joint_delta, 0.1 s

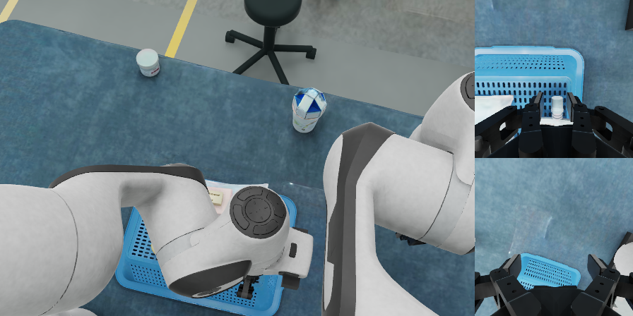R joints -13 -42 11 -157 8 115 16, 322 -256 301, 0 0 -100, -93 -36 0, 82. L joints -47 -12 -10 -162 -4 149 -10, 206 -54 138, 0 0 -100, -100 -3 0, 30. Camera 18 -76 1033, 40 10 -91, 24 -97 0

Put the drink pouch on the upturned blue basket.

L501500500502495500503499
